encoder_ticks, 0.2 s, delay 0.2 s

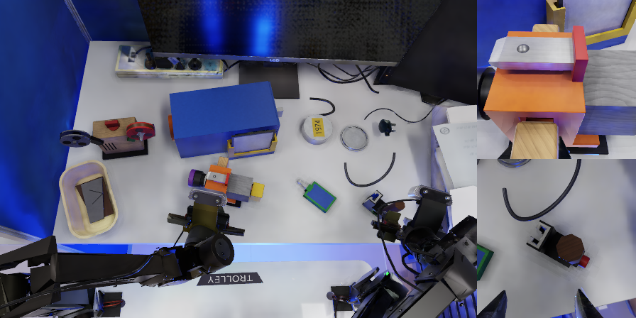R joints -52 33 35 -64 -29 -27, 155 -365 120, 61 -3 -79, -24 -96 -15, 48. L joints -75 90 32 12 -51 -40, 215 30 58, 84 -21 -49, -23 -97 1, 24. Camera 7 -2 856, 37 -3 -93, -2 -100 3
1457,2419,2447,1320,1717,1742,48,1199,3074,2409,2183,1469,1597,24

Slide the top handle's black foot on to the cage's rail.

1303,2470,2430,1317,1605,1475,47,1199,3074,2409,2183,1469,1597,0
